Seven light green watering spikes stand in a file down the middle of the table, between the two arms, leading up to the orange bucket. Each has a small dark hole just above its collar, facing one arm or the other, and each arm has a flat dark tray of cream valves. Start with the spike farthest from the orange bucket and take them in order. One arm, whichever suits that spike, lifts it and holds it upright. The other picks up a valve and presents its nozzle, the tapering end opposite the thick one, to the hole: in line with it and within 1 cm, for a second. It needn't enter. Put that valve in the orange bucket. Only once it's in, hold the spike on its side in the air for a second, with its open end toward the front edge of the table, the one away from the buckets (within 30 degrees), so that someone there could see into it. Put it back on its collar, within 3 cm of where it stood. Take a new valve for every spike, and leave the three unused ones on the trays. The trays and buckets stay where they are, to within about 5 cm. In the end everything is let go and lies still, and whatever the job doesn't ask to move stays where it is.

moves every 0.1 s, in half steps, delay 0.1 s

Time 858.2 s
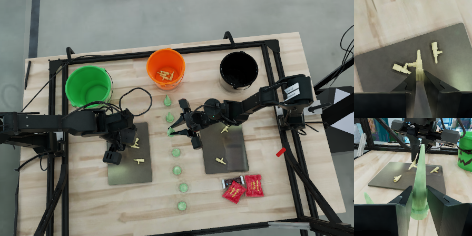C575 R490734299408525471470500595017 L456743288537591482479490403009

L626472552512454469492
L616470548509456469492
L580476532506470478492
L535488514502488490492
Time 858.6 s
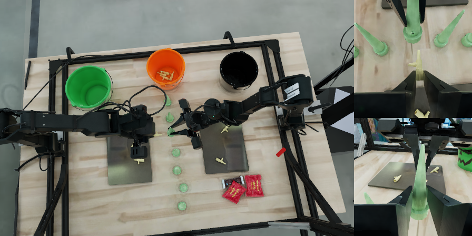C575 R490734299408525471470500595017 L480737298557582504508500400009

L507498502
hold
hold
hold
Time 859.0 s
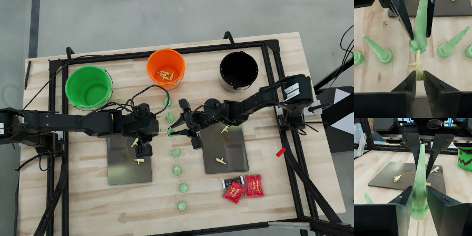C575 R490734299408525471470500595017 L480737299557582505508500400009

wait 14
L494498500
L489496500
L486496500
L487498498
L484494498
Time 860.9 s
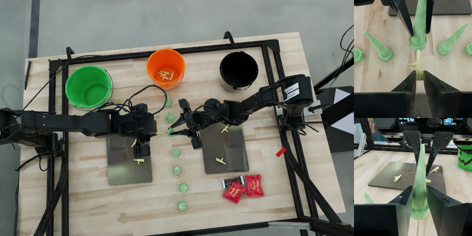C575 R490734299408525471470500595017 L478737299557582505509500400009

L480488499
L480482499
L483480499
L490486498
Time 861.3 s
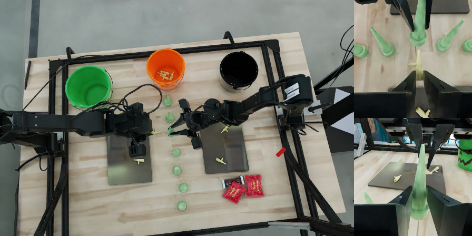C575 R490734299408525471470500595017 L474734298557582505509500400009

L497494500
hold
hold
L504498502501500501492
L511492512500496503492
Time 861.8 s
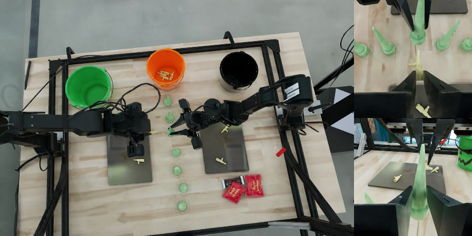C575 R490734299408525471470500595017 L474733299557582505509500400009

L520486528500492503492
L531482545498488504492
L538478558498486507492
L540476569500482508492
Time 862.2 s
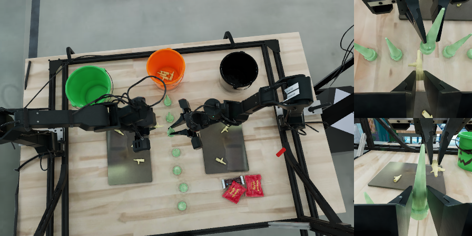C575 R490734299408525471470500595017 L480730306554584508515500401009

L540474581498480510492
L538476593498478510492
L532478599495476510492
L528482603495476510492
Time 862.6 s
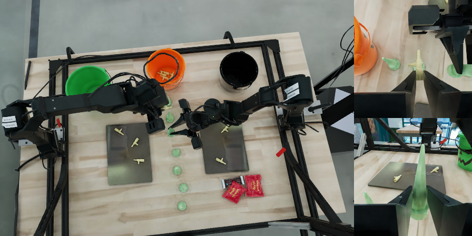C575 R490734299408525471470500595017 L488725324546588514530500405009

L519484605495476510492
L512486607497478508492
L502492602495478510492
L495496595495478510492
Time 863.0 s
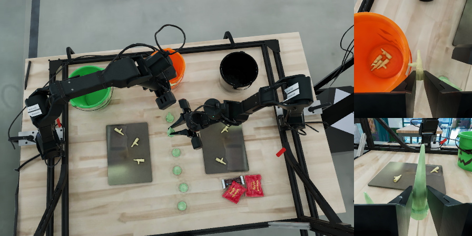C575 R490734299408525471470500595017 L491723345538591518545499410009

L492498585497480508492
L488502572497484506492
L487502559497486506492
L489504543497490506492
